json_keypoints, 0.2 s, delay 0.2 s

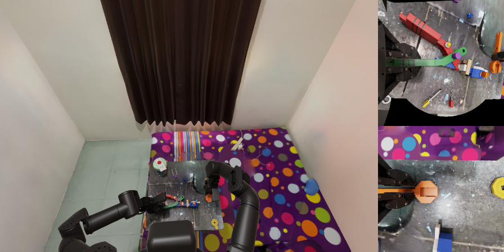R 476 -212 16, 0 0 -100, -9 100 0, 13. L 364 81 29, 16 -48 -86, -96 -29 -1, 16. Camera -40 -46 1335, 65 -2 -76, 0 -100 2
{"right": {"points": [475.9, -212.4, 135.5, 477.3, -228.8, 15.5, 474.3, -196.0, 15.5]}, "left": {"points": [345.6, 139.5, 131.9, 347.1, 76.1, 28.4, 381.7, 86.7, 28.8]}}

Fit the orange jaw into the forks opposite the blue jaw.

{"right": {"points": [475.9, -212.5, 135.5, 476.7, -222.4, 15.5, 474.9, -202.5, 15.5]}, "left": {"points": [346.1, 139.3, 131.9, 339.5, 73.8, 28.4, 388.8, 88.9, 28.5]}}
